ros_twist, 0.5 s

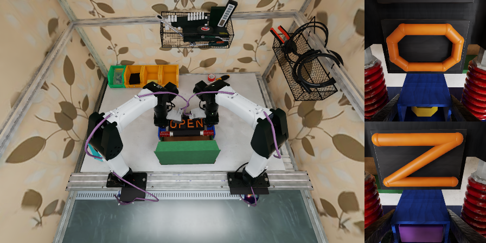R 263 -118 149, -2 -3 -100, 100 2 -2, 44. L 259 118 152, -2 5 -100, -100 -1 2, 44. Camera -114 -4 840, 49 3 -87, 0 -100 -4

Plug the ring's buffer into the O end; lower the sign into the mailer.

right_twist: {linear: {x: -0.111, y: 0.004, z: 0.004}, angular: {x: 0.03, y: 0.01, z: 0.01}}
right_gripper: {position: 0.000}
left_twist: {linear: {x: -0.111, y: -0.008, z: 0.006}, angular: {x: -0.04, y: 0.01, z: -0.01}}
left_gripper: {position: 0.000}
